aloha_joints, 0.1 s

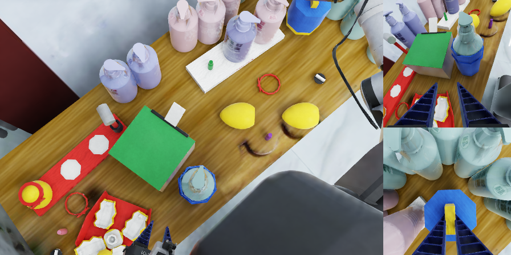R joints -20 -49 -15 -63 -36 73 -67, 356 -621 168, 26 -28 -93, -72 -69 0, 16. L joints 10 66 -53 -135 -20 20 66, 195 80 201, 48 -66 -57, -87 -41 -26, 36. Camera 173 -1 1135, 15 -14 -98, -68 -73 0
[0.175, 1.149, -0.925, -2.363, -0.344, 0.355, 1.157, 0.34, -0.352, -0.864, -0.263, -1.091, -0.631, 1.268, -1.162, 0.15]

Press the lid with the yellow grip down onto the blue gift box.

[0.175, 1.149, -0.925, -2.363, -0.344, 0.355, 1.157, 0.35, -0.350, -0.864, -0.263, -1.095, -0.631, 1.269, -1.161, 0.02]
